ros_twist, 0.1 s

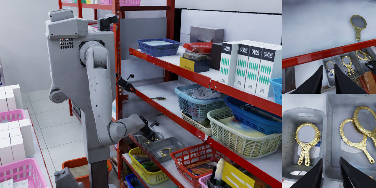R 383 -124 102, 52 16 -84, 17 -98 -9, 32. L 369 193 364, 77 -24 -60, -20 -97 13, 21. Camera -302 -1632 1050, 35 87 -34, 93 -37 0

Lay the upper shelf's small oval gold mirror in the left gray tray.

right_twist: {linear: {x: 0.024, y: -0.176, z: 0.011}, angular: {x: 0.02, y: -0.24, z: -0.21}}
right_gripper: {position: 0.033}
left_twist: {linear: {x: 0.033, y: -0.128, z: 0.072}, angular: {x: -0.19, y: -0.04, z: -0.29}}
left_gripper: {position: 0.023}
